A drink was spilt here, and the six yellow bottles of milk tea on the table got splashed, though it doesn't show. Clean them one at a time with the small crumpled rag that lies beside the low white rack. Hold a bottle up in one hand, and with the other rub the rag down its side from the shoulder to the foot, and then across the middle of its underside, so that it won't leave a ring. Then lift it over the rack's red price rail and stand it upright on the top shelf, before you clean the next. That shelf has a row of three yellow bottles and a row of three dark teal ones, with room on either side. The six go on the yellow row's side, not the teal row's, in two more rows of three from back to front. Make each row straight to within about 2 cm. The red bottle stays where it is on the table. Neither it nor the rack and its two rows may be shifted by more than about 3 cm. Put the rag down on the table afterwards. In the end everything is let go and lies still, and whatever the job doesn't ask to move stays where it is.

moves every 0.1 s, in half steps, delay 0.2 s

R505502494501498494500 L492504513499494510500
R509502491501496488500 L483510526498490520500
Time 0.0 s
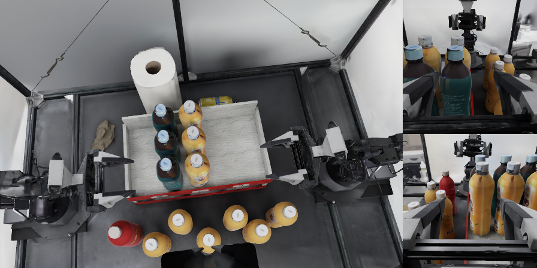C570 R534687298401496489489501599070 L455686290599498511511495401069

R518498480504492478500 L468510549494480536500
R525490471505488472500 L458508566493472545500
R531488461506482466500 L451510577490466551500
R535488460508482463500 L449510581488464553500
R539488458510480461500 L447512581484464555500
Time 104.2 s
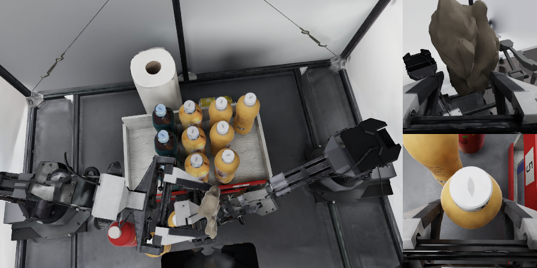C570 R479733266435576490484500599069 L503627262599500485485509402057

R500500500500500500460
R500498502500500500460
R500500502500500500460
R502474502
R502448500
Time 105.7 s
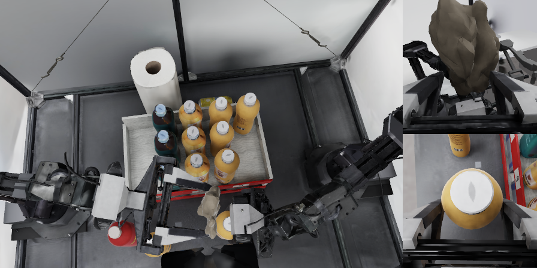C570 R514699261439579499496498600068 L503627262599500485485509402057

R561314499497512512490
R554312502497512510490
R544328505497512508490 L525502497500500496490
R534352504499512506490 L549500493501500494490
R524392503499508506490 L580502489499500490490
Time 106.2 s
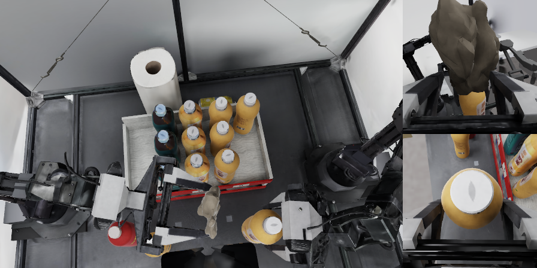C570 R530664258437577503503498600068 L504627262599500484485509402057

R516420502499506506490 L596498487497500488490
R506452503499504506490 L584498489499498490490
R500472504 L561496495499498492490
R495484506 L530494497
R496486504 L510492499
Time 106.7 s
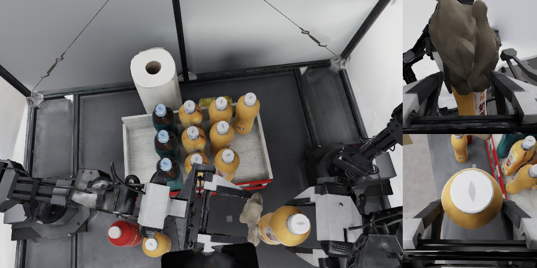C570 R535647258436577506508499600068 L521628259599493485485510402057

R496486504 L500492502
R494486503 L498492502
R498488504 L498492502
R498494502 L498494502
L498496502
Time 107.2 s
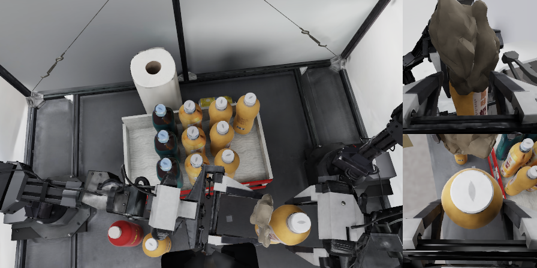C570 R534645258435576506508499600068 L523628259599492485486510402057

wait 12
L512498497500500496490
L525498497501500494490
L531508495499500494490
L531522495
L514530500
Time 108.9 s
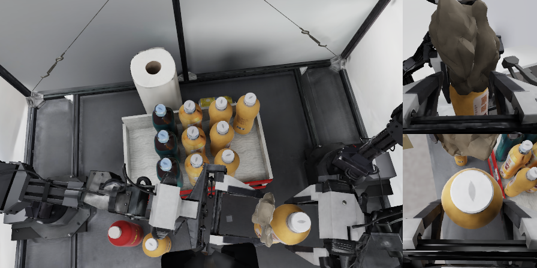C570 R534645258434575506508499600068 L525626259598488485486509401057

L502540498
L498560500
L500576498
L508596497504500504490
R500498502502500504490 L513604495503500506490
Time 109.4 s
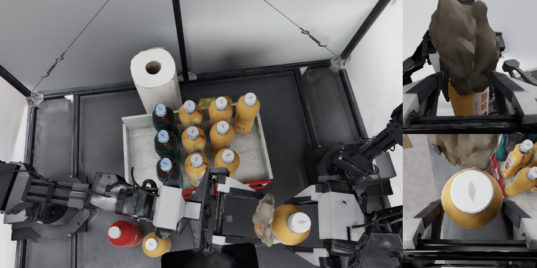C570 R534645258435575506508499600068 L525629259598484485486508401057

R498498502501500506490 L517610496503500508490
R496498504501502506490 L519614496503500510490
R497496508499504508490 L515614496503500508490
R499494510499502508490 L515614496503502508490
R503496508499500508490 L513614495503502508490
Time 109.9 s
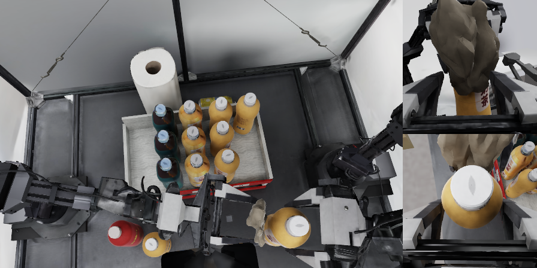C570 R534645257433574506507498600068 L525644259597483485487509401057

R503498506501500508490 L512612497503500508490
R504498502501500508490 L510610497503500508490
R504500500501500506490 L510610497501500508490
R504500500499500506490 L511612495501500506490
R506500501 L512620497503500506490
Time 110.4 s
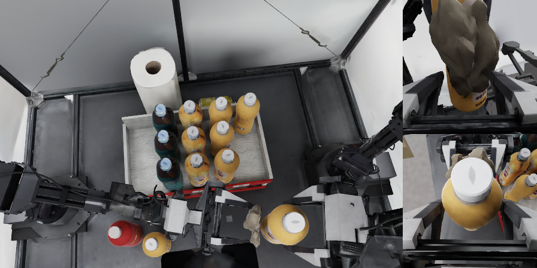C570 R533645258429570507509498600068 L525661259597484484486509401057

R506502499500498504490 L508626497503500506490
R506504497 L502632496503500506490
R508504497500498502490 L500636496503500506490
R506504497 L502634498503500506490
R504502498500498504490 L528598499506500521490
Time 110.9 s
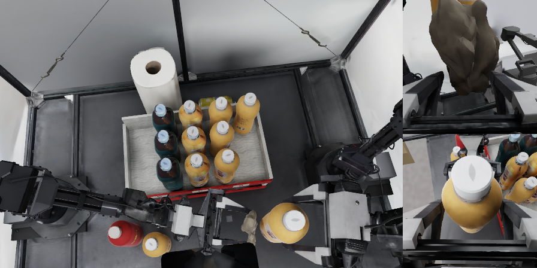C570 R533644259427568508509499600068 L526683258598485484485509401057

L552562500510498533490
L556532502510498533490
L550518502511498527490
L532502498508500517490
L516486498505500509490
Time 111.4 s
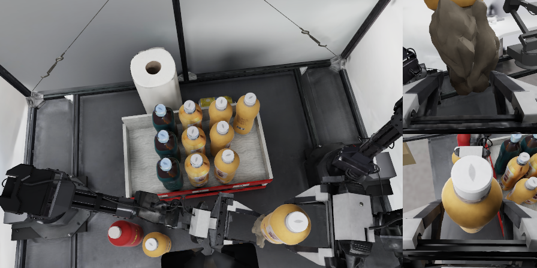C570 R534645258426567507508499600068 L533697258599501485485510402057

L508480497
L504478496
L500480478502504500490
L496486461502506498490
L492488445500510498490
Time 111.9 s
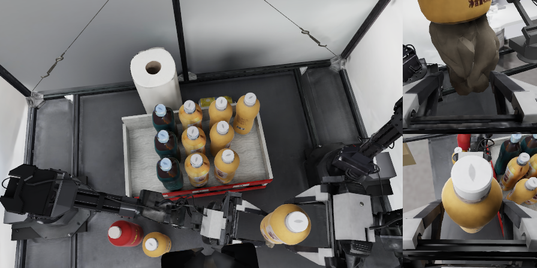C570 R534645258425566507508499600068 L537696259599508485485511402057

L490490430502512498490
L491492422502514498490
L491494420502514498490
L491496420502514498490
L489500414502516498490
